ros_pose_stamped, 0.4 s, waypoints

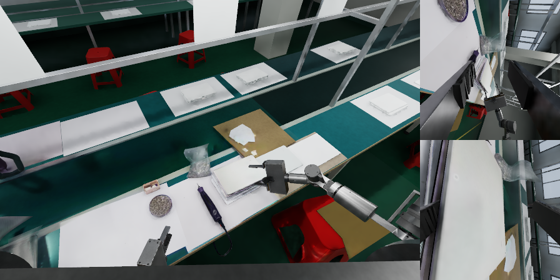R 610 -261 110, 39 78 -49, 51 25 82, 95. L 299 137 200, 92 -21 -33, 34 5 94, 39. Base. Camera 60 -2 1017, 66 -3 -75, -2 -100 2
right_pose: {position: {x: 0.6103, y: -0.2608, z: 0.1100}, orientation: {x: 0.343, y: 0.792, z: 0.505, w: 0.027}}
right_gripper: {position: 0.0955}
left_pose: {position: {x: 0.2994, y: 0.1375, z: 0.1997}, orientation: {x: 0.604, y: 0.547, z: 0.333, w: 0.475}}
left_gripper: {position: 0.0388}
base: {forward: 0.0000, left: 0.0000, turn_left: 0.000}

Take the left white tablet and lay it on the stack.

right_pose: {position: {x: 0.5909, y: -0.2686, z: 0.1130}, orientation: {x: 0.339, y: 0.789, z: 0.511, w: 0.032}}
right_gripper: {position: 0.0957}
left_pose: {position: {x: 0.2994, y: 0.1374, z: 0.1997}, orientation: {x: 0.605, y: 0.543, z: 0.333, w: 0.479}}
left_gripper: {position: 0.0380}
base: {forward: 0.0000, left: 0.0000, turn_left: 0.001}
